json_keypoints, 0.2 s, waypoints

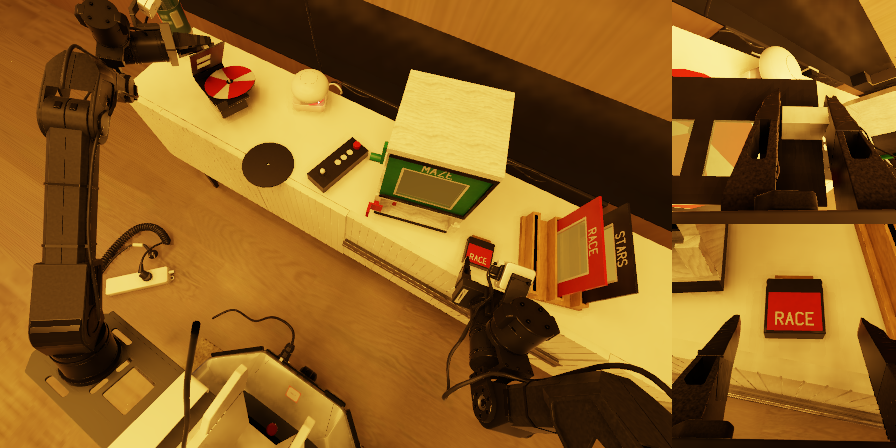R 453 -195 345, 87 17 -47, 19 -98 1, 70. L 548 536 444, 79 -57 -21, -22 -59 78, 24. Camera 183 -33 919, 32 21 -92, 54 -84 0
{"right": {"points": [349.1, -214.6, 400.4, 444.7, -150.4, 344.3, 462.0, -238.6, 344.8]}, "left": {"points": [452.7, 604.7, 469.4, 543.1, 523.2, 461.6, 552.7, 549.0, 427.2]}}

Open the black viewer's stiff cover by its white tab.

{"right": {"points": [349.1, -214.7, 400.2, 444.8, -150.3, 344.3, 462.1, -238.9, 344.7]}, "left": {"points": [458.9, 618.1, 477.5, 551.1, 541.7, 464.2, 555.4, 552.4, 447.8]}}
